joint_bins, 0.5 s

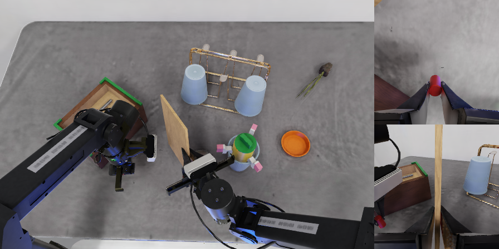R joints 64 87 35 38 33 13, 272 21 163, 83 49 -27, 48 -87 -10, 6. L joints -25 92 67 -63 4 62, 255 175 89, -2 -8 -100, -100 -5 2, 15. Camera 1 -6 864, 44 3 -90, 2 -100 -3

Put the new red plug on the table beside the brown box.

128 128 128 128 128 128 0 124 133 102 159 127 129 0
